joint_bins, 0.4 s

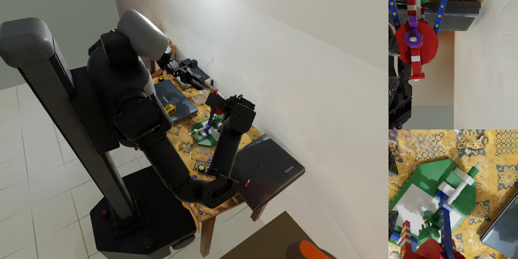R joints -24 -42 24 -122 19 5 93, 384 -111 178, 4 48 -88, 74 58 34, 41. L joints -32 67 -50 -87 132 52 -33, 424 150 223, 30 -95 -1, -1 -1 100, 24. Camera -62 -707 959, 30 60 -74, 89 -45 0

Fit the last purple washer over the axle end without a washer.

135 126 146 122 169 122 130 117 128 128 128 128 128 128 128 68
